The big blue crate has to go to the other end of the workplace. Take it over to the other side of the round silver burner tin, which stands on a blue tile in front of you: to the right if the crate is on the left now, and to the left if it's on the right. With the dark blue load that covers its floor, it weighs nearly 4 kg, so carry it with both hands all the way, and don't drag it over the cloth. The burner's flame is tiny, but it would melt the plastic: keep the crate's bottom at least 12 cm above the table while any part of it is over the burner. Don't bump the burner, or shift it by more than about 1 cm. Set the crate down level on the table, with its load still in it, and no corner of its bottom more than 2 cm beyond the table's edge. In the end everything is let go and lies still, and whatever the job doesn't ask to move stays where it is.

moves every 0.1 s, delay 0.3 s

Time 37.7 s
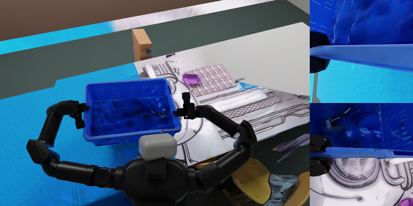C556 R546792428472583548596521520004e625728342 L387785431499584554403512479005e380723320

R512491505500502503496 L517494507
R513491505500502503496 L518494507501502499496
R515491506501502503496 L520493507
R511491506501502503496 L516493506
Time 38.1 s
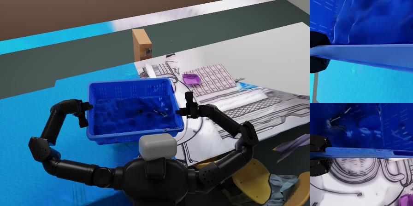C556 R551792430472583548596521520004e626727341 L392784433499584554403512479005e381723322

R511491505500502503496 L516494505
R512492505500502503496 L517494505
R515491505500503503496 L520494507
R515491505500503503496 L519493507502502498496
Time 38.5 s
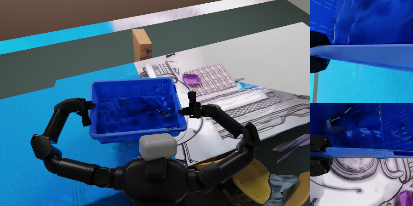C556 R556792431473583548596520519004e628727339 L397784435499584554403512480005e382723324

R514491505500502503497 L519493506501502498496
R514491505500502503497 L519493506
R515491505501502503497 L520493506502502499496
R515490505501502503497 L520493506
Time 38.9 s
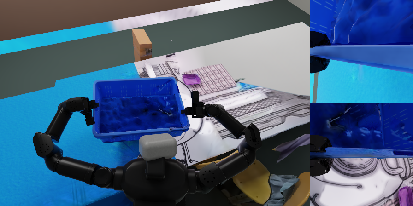C556 R561793431473583548596520518004e629726337 L402784437500584554403512481005e382723326

R509491504500502503497 L514494504
R509491504500502503497 L514494504
R511491504500502504497 L516493504
R515491504500502503497 L520493505
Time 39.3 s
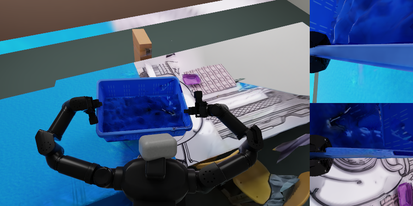C556 R567793432474583549596520518004e630726335 L408784439501584554402512482005e383723329

R515490504501502503497 L520493505
R508490504501502504497 L513493504
R508490503500502504497 L513493504501502499496
R511491503500501504497 L516493504
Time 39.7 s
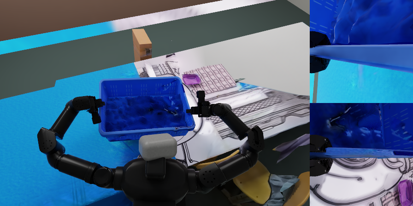C556 R571793433474584549597520517004e631726334 L412785440500584554402512482005e384723330

R515490504501502503497 L519493504
R515490504501503503496 L520493504
R514490504501502504497 L519493504
R514490503500502504497 L519493504
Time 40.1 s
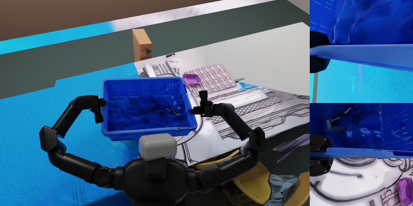C556 R576793433474584549596520517004e632725333 L417785441501584554402512482005e385723333

R514490503500502503497 L519492504
R514490504501502503497 L519492504501502499496
R508490503501502504497 L513492503
R509490503501502504497 L514493503
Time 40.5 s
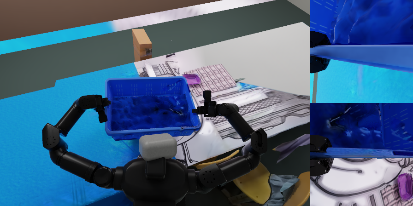C556 R582793433475584549597520516004e633725331 L423785442501584554402512483005e387723335

R510490502501501504497 L515493503
R514490502501502504497 L519492503
R514489503501502504497 L519492503
R514489503501502504497 L519492503
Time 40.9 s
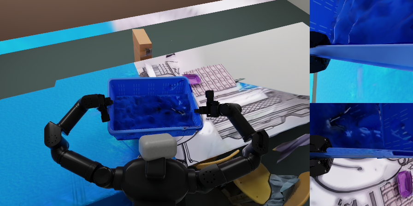C556 R586793433475583549597520516004e633725330 L427785443501585553402512483005e388723337

R514489503501502503497 L519492503
R514490502501502504497 L519493502
R513490502501502504497 L518492502
R508490502500502504497 L513492502
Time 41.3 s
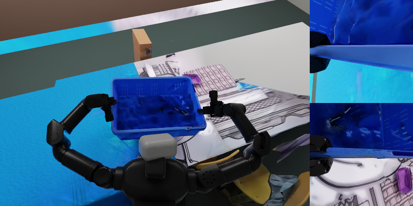C556 R592793433475584549597520516004e634725329 L433784444502585553402512483005e389723339

R508489503501502504497 L513492503502502499497
R510490503501502504497 L515492503
R513490502501502504497 L518491502
R514490501501502504497 L519491501
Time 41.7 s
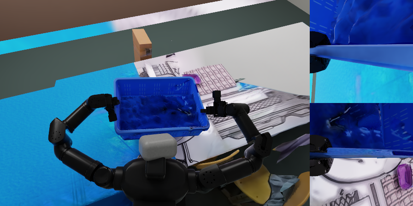C556 R597793433475584549597520515004e634724328 L438785444502585553402513484005e391723341

R514490501501502504497 L519491502
R514489501501502504497 L519491502
R513489502501502504497 L519491502
R513490502502502504497 L518491501
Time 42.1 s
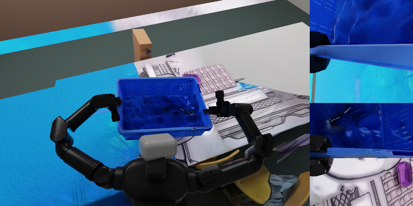C556 R603793433475584549597520515004e635724327 L444785444502585553402513484005e392723343

R507490502502501504497 L512491502
R507490501501501504497 L513490502
R509490501501501504497 L514490502
R512491501501502504497 L518490502
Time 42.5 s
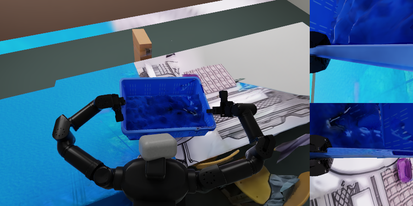C556 R608792433476584549597519515004e635724326 L449785444502585553402513484005e394723346

R513492500501502504497 L518489501503501499497
R513492499501502504497 L518489501
R513492499501502504497 L518489501
R513492499501502504497 L519489501
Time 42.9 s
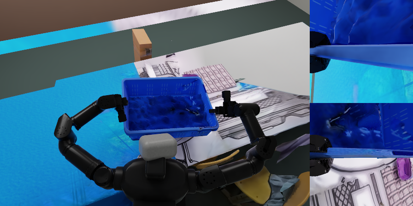C556 R613792433476584549597519515004e636723325 L454785443502585553402513484005e396723347

R513492499501501504497 L519489501
R513493499501501504497 L518490501
R512493499501502504497 L518490501
R512493498501502505497 L518489500e506494506
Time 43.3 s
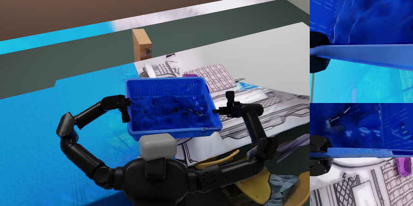C556 R619792432476584549597519515004e636723324 L460785442502585553402513484005e397723350

R512492498501501505497 L518489500e506494505
R511492499502501504497 L517489501
R510492499502501504497 L516489501
R511492499502501504497 L516489500
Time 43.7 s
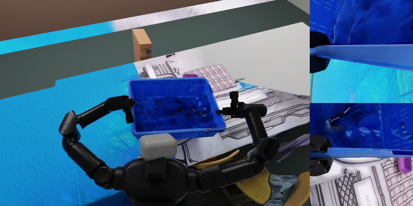C556 R625792431476584548597519515003e636723324 L466785441503585553402513484005e400723352

R511492499501502504497 L517490500
R512492499501502504497 L517490500
R512492499502501504497 L517490499
R511493499502501504497 L517490499
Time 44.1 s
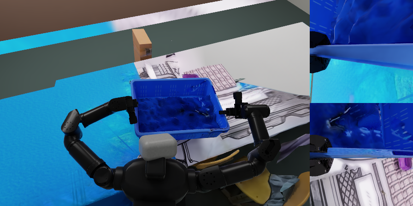C556 R631792430476584549597519515004e637723323 L472785440503585553402513484005e402723354

R511493499502501504497 L517490500
R512492499502501504497 L517489500
R512492498502501504497 L517489499
R511492498502501504497 L517489499
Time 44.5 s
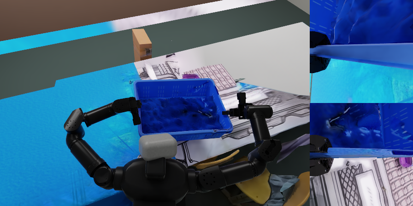C556 R637792429476584548597519515003e637722322 L478785438502585553402513484005e405723356

R511493498502501504497 L517489499503500500497
R512493499502501504497 L517489499
R512493498502501504497 L518489499503501499496
R511493498502501504497 L517489499503501499496
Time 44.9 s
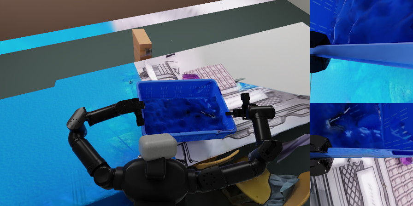C556 R642792427476584548597519515003e637722322 L483785436502585553402513483005e408723358

R509493499502501504497 L515489500503501499496
R505492500502501504497 L511488502503501499496
R504493500502501504497 L510488502503501499496
R505493500502501504497 L511489502503501499496
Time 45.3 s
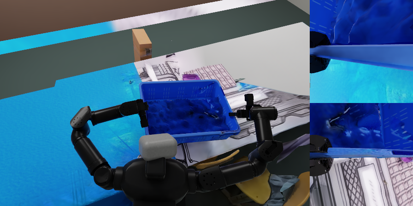C556 R648792426475584548597520516003e637722322 L489785434501585552402512483005e411724361

R506493500502501504497 L512489501503501499496
R505493500502501504497 L511489501503501499497
R504493500502501504497 L510489502503501499497
R503493500502501504497 L509489502504501499497
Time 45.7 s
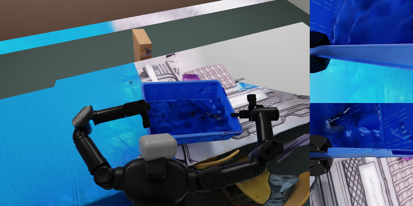C556 R652792425475584548597520516003e637722322 L492785433501585552402512482005e413724362

R502493500502500504497 L508489502504501499497
R500493501502500504497 L506489504503501500497
R500494501502501504497 L506490505503501500497
R500494502503501504497 L506490505504501499497
